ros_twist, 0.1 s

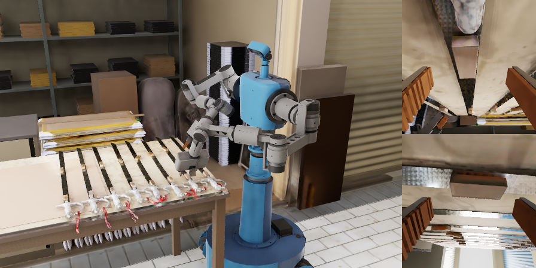R 368 -118 35, 62 1 -79, -6 100 -3, 61. L 456 152 34, 1 -58 -82, 100 -1 2, 56. Camera 950 1673 806, -32 -88 -34, -94 35 0

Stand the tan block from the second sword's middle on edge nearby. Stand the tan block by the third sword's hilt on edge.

right_twist: {linear: {x: 0.018, y: -0.017, z: 0.018}, angular: {x: -0.37, y: 0.01, z: 0.59}}
right_gripper: {position: 0.061}
left_twist: {linear: {x: 0.020, y: 0.015, z: 0.017}, angular: {x: 0.10, y: -0.12, z: -0.24}}
left_gripper: {position: 0.057}
